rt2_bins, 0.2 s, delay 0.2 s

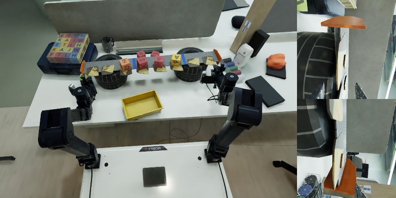R 443 -374 162, 99 6 -15, 15 0 99, 33. L 406 323 158, 99 6 -15, 15 1 99, 33. Camera -197 9 858, 55 0 -84, -4 -100 -3

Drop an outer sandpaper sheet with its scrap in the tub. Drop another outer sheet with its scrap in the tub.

0 138 129 128 128 128 128 163 137 129 128 128 128 128 161
